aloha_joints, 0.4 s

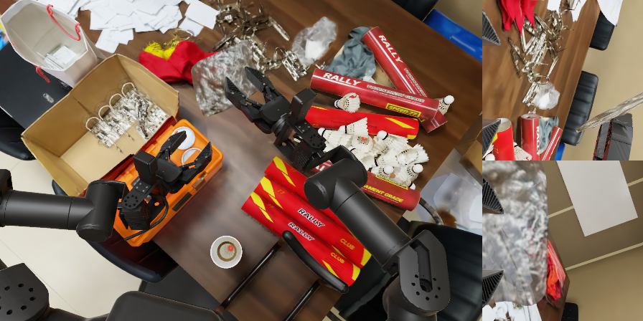R joints -82 -39 101 -91 -99 -12 9, 606 70 362, 50 86 -9, 80 -50 -34, 58. L joints -48 66 -89 -137 71 -16 58, 450 127 260, 91 -21 -35, -13 -96 24, 75. Camera 247 -62 1169, 20 7 -98, 33 -94 0
[-0.832, 1.154, -1.558, -2.389, 1.246, -0.271, 1.014, 0.70, -1.427, -0.688, 1.764, -1.597, -1.734, -0.213, 0.155, 0.54]

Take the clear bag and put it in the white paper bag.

[-1.102, 1.314, -1.620, -2.480, 1.640, -0.395, 0.738, 0.71, -1.427, -0.688, 1.764, -1.597, -1.734, -0.213, 0.155, 0.41]
